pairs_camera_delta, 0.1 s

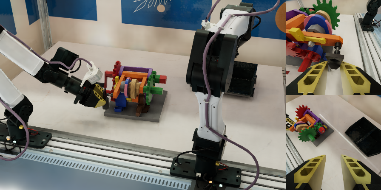R 207 -108 1187, -36 35 86, 84 -27 46, 33. L -135 17 1266, 87 44 21, -6 53 -85, 25. Camera 756, 0 -85 -52

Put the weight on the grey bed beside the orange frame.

R: position x=+0 y=+0 z=+0 rotation rx=-0.1 ry=-0.1 rz=+0.0 grip=+1 | L: position x=-2 y=+3 z=+1 rotation rx=-0.4 ry=-0.6 rz=+0.3 grip=-25
